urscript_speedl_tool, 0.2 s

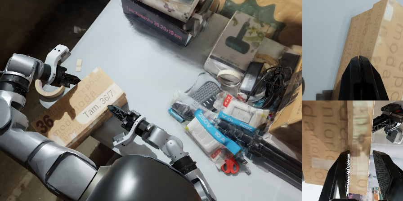R -121 639 154, -83 16 54, -13 -99 9, 27. L -236 637 251, 54 84 9, 77 -45 -45, 0. Camera 734, 0 96 28, 100 0 0

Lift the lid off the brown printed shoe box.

speedl(in_tool([-0.001, 0.088, -0.015, -0.01, -0.01, 0.01]), a=5) # right
rq_move(255) # right
speedl(in_tool([0.033, 0.047, -0.073, 0.00, -0.01, -0.02]), a=5) # left
rq_move(255) # left
